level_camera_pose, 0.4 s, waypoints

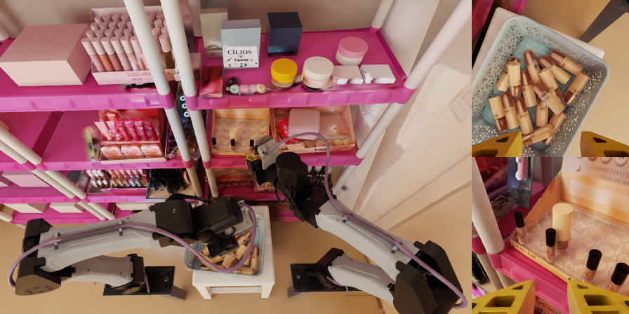R 41 626 411, -52 30 79, 83 -1 55, 21. L -30 680 187, 39 91 15, 39 -2 -92, 35. Camera 742, -2 84 55, 100 2 0
R510656353448530579583499555021 L492670297539591515539498408035

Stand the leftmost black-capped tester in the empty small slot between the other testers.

R505651357443515581582500557020 L498675299546587520551493414035
